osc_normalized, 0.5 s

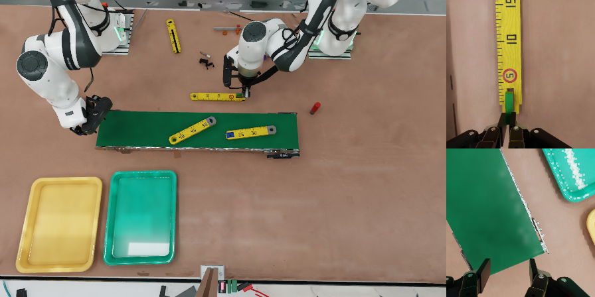R 490 -420 163, 0 1 -100, 90 -43 -1, 53. L 287 115 49, 0 0 -100, -100 2 0, 10. Camera 865 19 1036, -32 1 -95, -1 100 1

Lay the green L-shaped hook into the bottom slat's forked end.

[0.000, 0.000, 0.000, 0.000, 0.000, 0.000, -0.19, 0.000, 0.005, -0.063, -0.005, -0.012, 0.005, 1.00]
